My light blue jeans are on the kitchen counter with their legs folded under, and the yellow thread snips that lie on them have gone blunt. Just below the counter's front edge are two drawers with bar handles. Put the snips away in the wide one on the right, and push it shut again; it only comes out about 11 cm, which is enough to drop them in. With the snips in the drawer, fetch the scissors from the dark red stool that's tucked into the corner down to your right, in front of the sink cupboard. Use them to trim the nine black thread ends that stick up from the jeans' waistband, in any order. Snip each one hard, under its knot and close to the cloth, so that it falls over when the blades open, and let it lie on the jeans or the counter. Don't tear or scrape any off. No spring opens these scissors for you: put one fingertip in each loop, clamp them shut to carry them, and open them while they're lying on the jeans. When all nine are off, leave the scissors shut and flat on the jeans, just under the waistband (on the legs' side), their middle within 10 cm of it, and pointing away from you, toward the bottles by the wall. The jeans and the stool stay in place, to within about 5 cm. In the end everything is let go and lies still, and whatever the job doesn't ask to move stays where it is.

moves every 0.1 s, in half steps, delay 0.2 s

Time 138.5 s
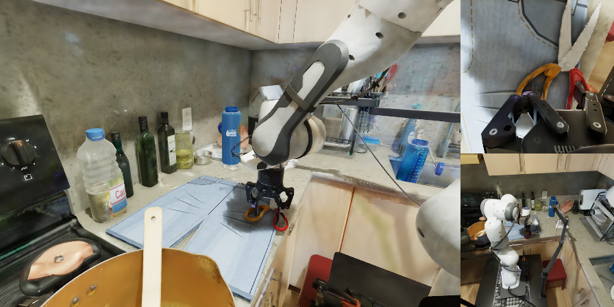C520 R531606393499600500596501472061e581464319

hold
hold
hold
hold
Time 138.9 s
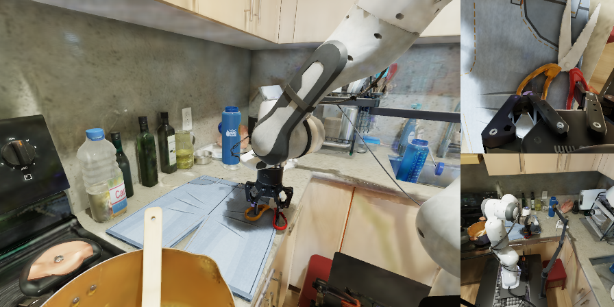C520 R531606394499600500596501473061e581464320

R501498504499498498500
R502500509499496498500
R497500512500490500500
R495500514500486500500
R494500512500484500500
R493500511500486500500
R495500506500490500500
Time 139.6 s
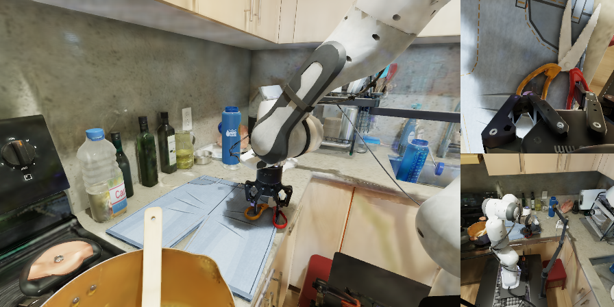C520 R531606396500600500597500477061e581464321

R495500504
hold
hold
hold
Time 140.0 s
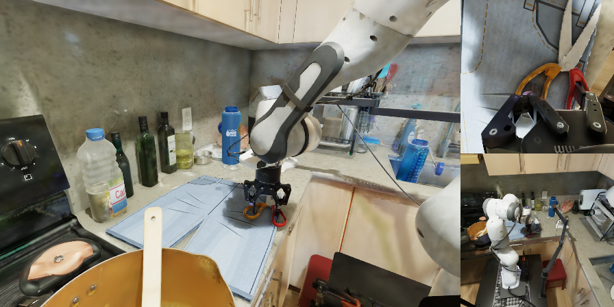C520 R530606397500600500598500481061e580465322

hold
R503498508
R507498515
R512498526
R516498533
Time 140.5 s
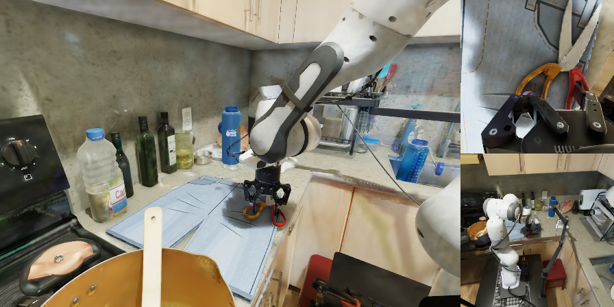C520 R530606397500600500598500482061e581465322

R517498538
R516500540
R514500537
R513500533
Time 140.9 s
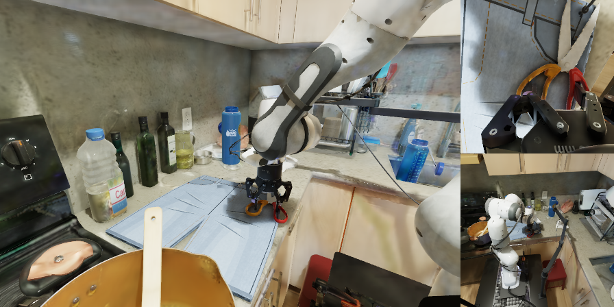C520 R532606402500600500598500482061e581465325

R510498525
R506498518
R503496510
R502494503
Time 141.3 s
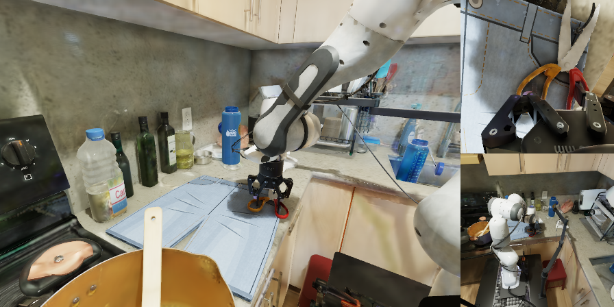C520 R534606407500600500598501482061e581466328

R502494499499500498460
R500494497500500500460
R499494496500500500460
R496498495500500500460
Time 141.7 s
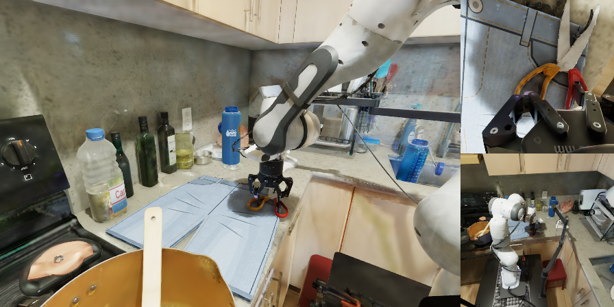C520 R535605408500600500598500482054e581466328

R496500495500500500460
R496502495500500500460
R496502495500500500506
R496504495500500500506
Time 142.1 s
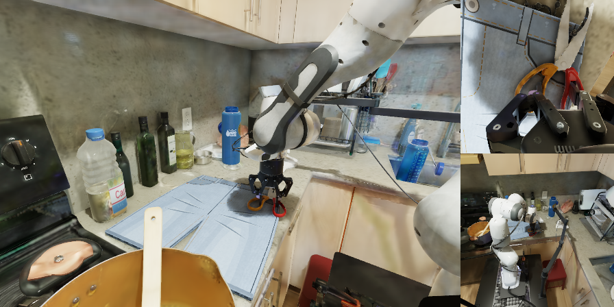C520 R535605408500600500598500482047e581466328

R496504495500500500521
R496506495500500500516
R498504497501500502518
R496502498501500502509
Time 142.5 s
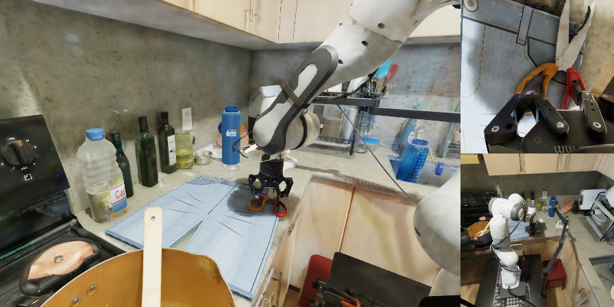C520 R535605408500600499598500482057e581467328

R496498498
R497496500
R497496500
R497494500
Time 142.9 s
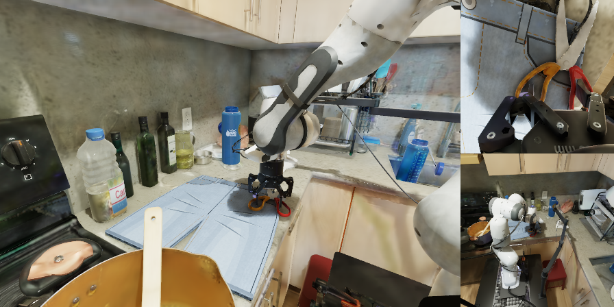C520 R535606407500600499598500482071e581467329

R497494500
R497494500
R497494500
R497494500
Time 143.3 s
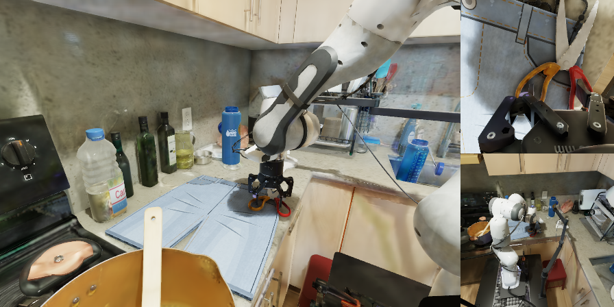C520 R535606407500600499598500482071e581467329

R497494500
R497494500
R496494498
R498496497
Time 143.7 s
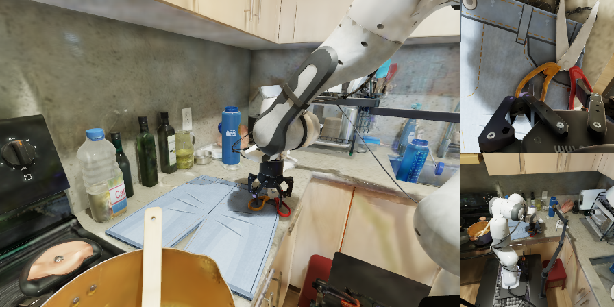C520 R535606408500600499598500482071e581467329

R496498495
R498500494
R501502494
R501502494
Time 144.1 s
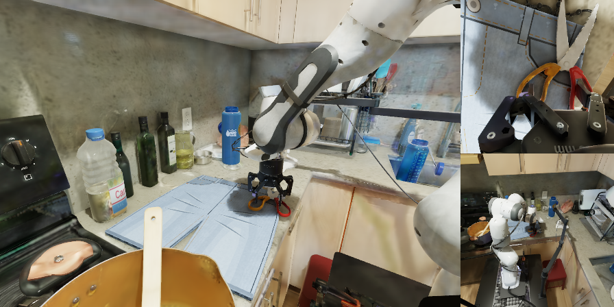C520 R534605408500600500598500482071e581466328

R502502496
hold
hold
hold
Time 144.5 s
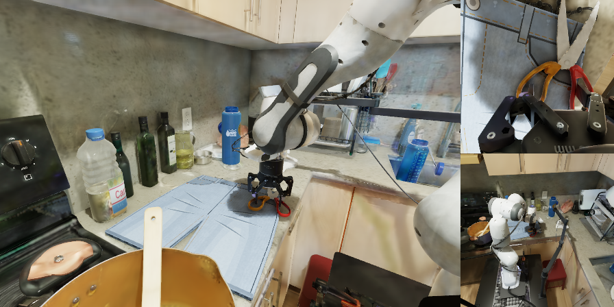C520 R534605407499600500598500482071e581466328

hold
hold
R500498503500500500484
R502498506500500500484
R502498506500500500471
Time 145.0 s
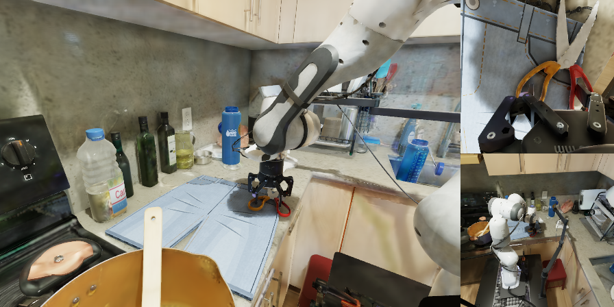C520 R534605407500600500598500482070e581466328

R501498504500500500482
R501498504500500500460
R501498504500500500460
R501498504499500498463
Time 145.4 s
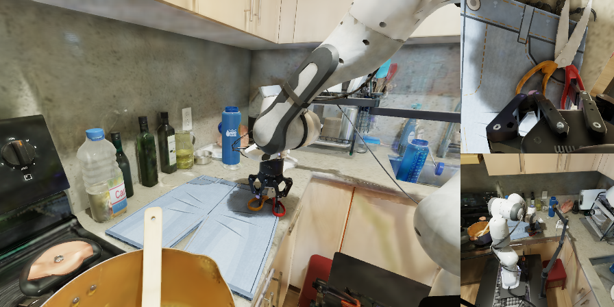C520 R534605407499600500598501482042e581466328

R501500504499500498473
R501500504499500498474
R501500504499500498474
R499484498499504498474
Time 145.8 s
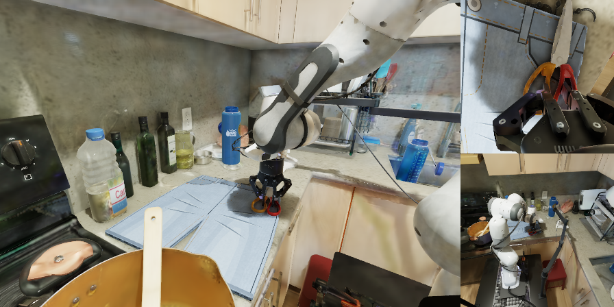C520 R534604408499600500598501482026e581466327

R498470494499506498490
R493466498499540498490
R489466499499572498490
R482474504499602498490
R478482507499618498490
R475488510497628500490
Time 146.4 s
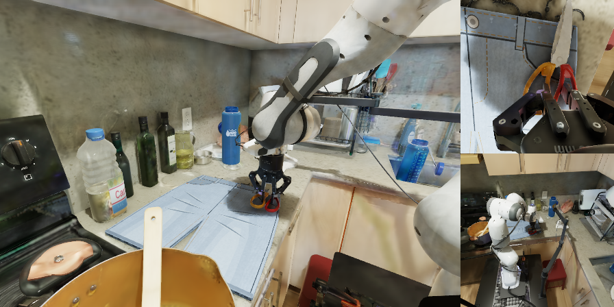C520 R534601408499600501593501463026e582466326

R474492512497632500490
R474496515497634500490
R474500515494636499490
R475502517494636499490
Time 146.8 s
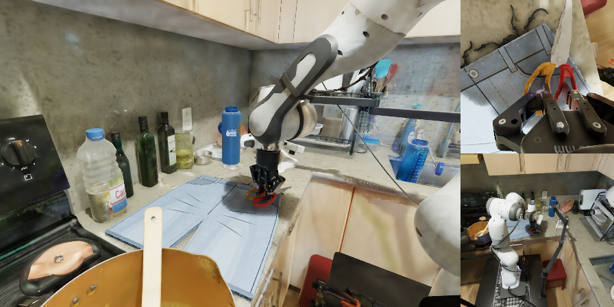C520 R531599410499600501553502415026e581466326

R474502518496636498490
R474502518496636498490
R474502518496636498490
R475502517496636498490
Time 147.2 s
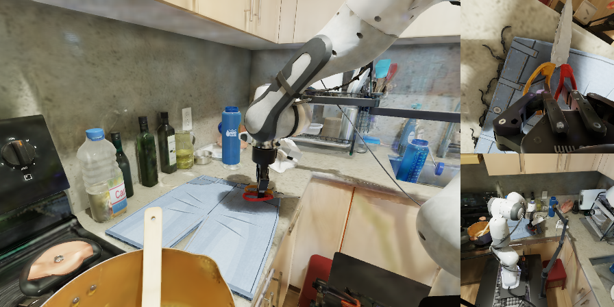C520 R528598413498600501488501401026e580467328

R476504518498636497490
R478504517496634495490
R478506517496634495490
R478506517496634495490
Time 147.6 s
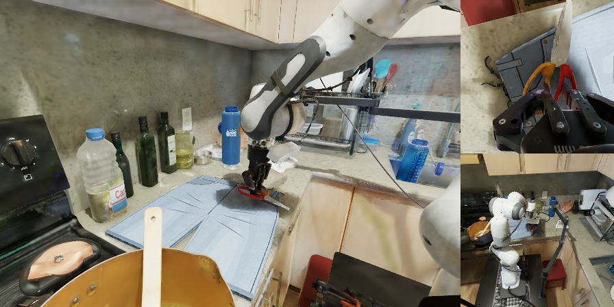C520 R524598415497600501428499431026e579467330

R481508518496634495490
R481508518496634495490
R481510518495634494490
R481510518495634494490
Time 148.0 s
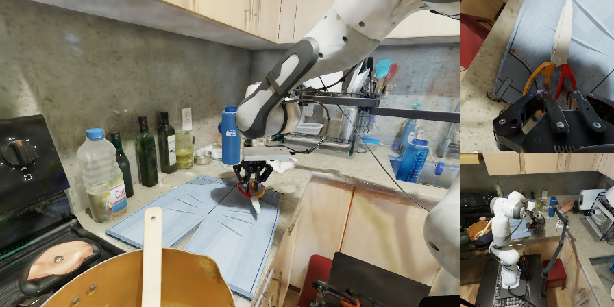C520 R521598417497600501400497492026e578469332

R481510518495636494490
R481512518495636494490
R482512516495634494490
R481514515495634494490
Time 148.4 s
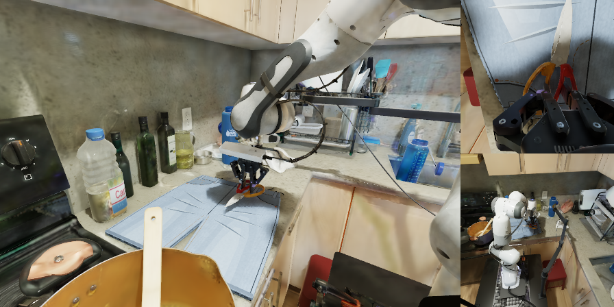C520 R517598419497600501418497557026e575470335

R479514516496634495490
R478514514496636495490
R477516513496636495490
R479518512495620496490
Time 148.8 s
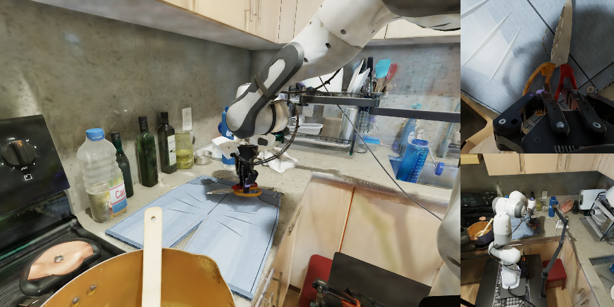C520 R515599422498600501471498596026e573471337

R482522509495604496490
R487528505495572496490
R491534502495544496490
R494530499495524496490
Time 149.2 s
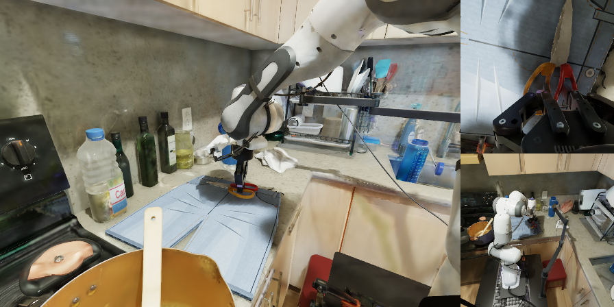C520 R512600424498600502528499596026e570473338

R494524499498516497490
R494516499499512498490
R493510501499508498490
R493508501499508498490
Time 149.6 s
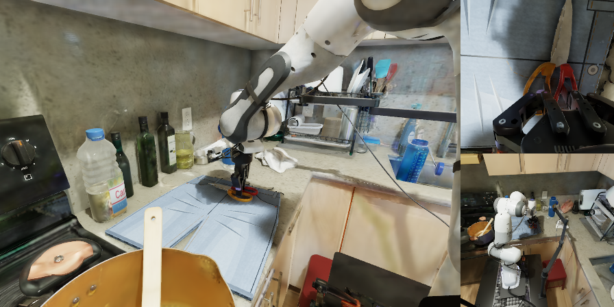C520 R512603424499600500539500592026e568474340

R493508501499506498490
R494508499499506498490
R494508499
R496506498
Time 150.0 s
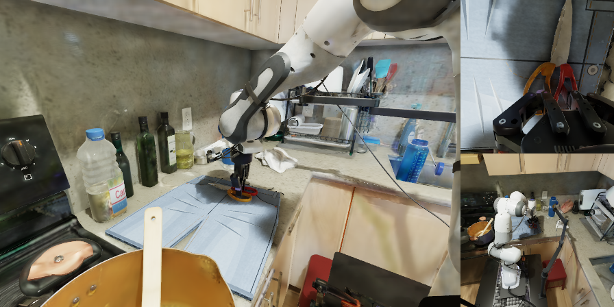C520 R512603424499600500540500592025e568475340

hold
hold
hold
hold
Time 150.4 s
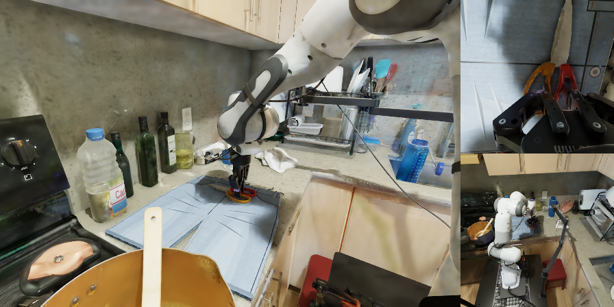C520 R511605424500600500542500591025e567475341

hold
R502500499500500500514
R502500499500500500507
R502500499500500500507
hold
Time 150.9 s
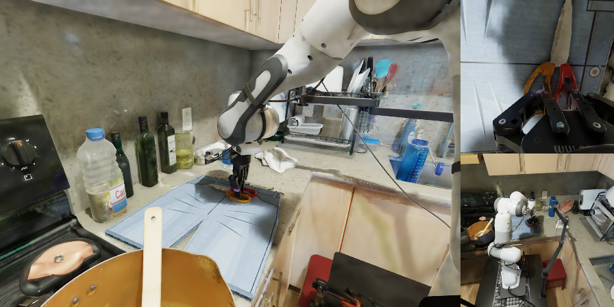C520 R511605424500600500542500591029e567475341

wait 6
R505498496
R506498495
R508482494
R508466494
R509448493
R509434493500496500500
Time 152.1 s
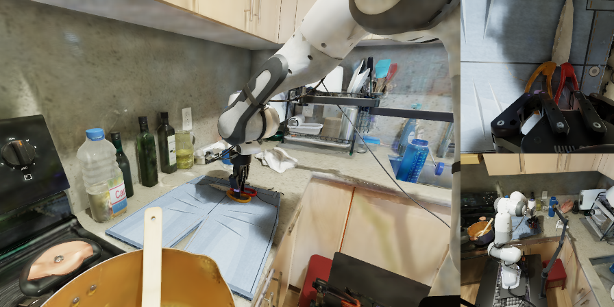C520 R511604424500600500542500591032e567475340

R515410491500482500525
R520390490500470500525
R523376490501458502540
R525370490501454502534
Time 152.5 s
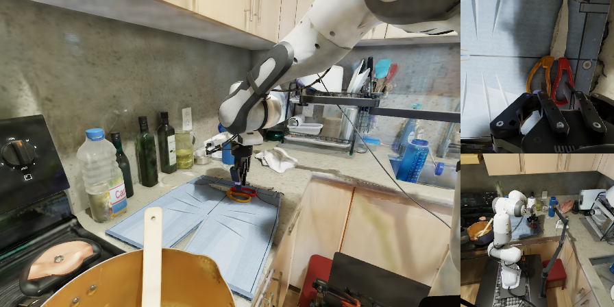C520 R512595424500600499539500592040e570472336

R522406493501466502525
R516446495501478502516
R510482497500486500506
R507502499500490500500
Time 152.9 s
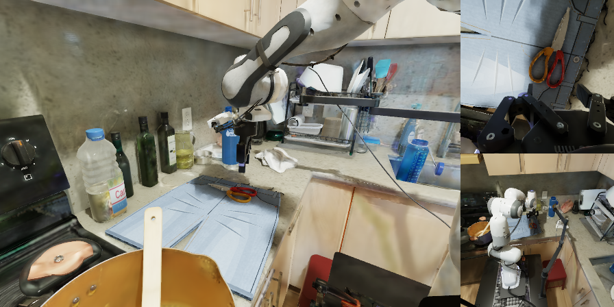C520 R515578422500600500524500597077e575468329

R506506501500492500500
R506506501500494500500
R504506502
R502504503
